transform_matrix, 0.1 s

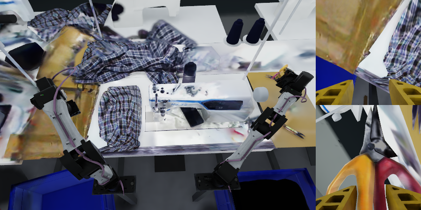R 559 -715 148, 95 -16 -26, -17 43 -89, 31. L 258 421 260, 28 17 -95, 51 -86 0, 40. Camera -174 21 976, 55 0 -84, -3 -100 -2
right matrix: -0.250 -0.174 0.952 0.559 -0.890 0.429 -0.155 -0.715 -0.382 -0.886 -0.263 0.148; gripper: 0.031
left matrix: 0.816 0.507 0.279 0.258 0.478 -0.862 0.168 0.421 0.326 -0.003 -0.945 0.260; gripper: 0.040

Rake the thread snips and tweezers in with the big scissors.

right matrix: -0.259 -0.182 0.948 0.562 -0.886 0.437 -0.158 -0.713 -0.385 -0.881 -0.275 0.138; gripper: 0.000
left matrix: 0.815 0.507 0.280 0.258 0.478 -0.862 0.168 0.421 0.327 -0.003 -0.945 0.260; gripper: 0.039
